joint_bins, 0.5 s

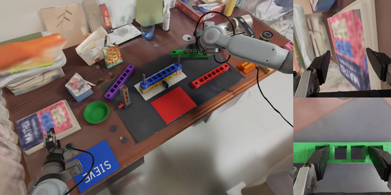R joints -148 -67 108 52 145 -23 62, 794 -247 64, 50 -26 -82, -45 -89 1, 62. L joints 41 -11 -6 -90 14 0 27, 631 528 94, 87 2 -50, -50 9 -86, 56. Camera 231 308 814, 47 -22 -86, -44 -90 -1

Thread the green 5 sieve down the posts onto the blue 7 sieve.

148 175 134 179 122 106 108 53 145 153 131 105 138 112 94 142
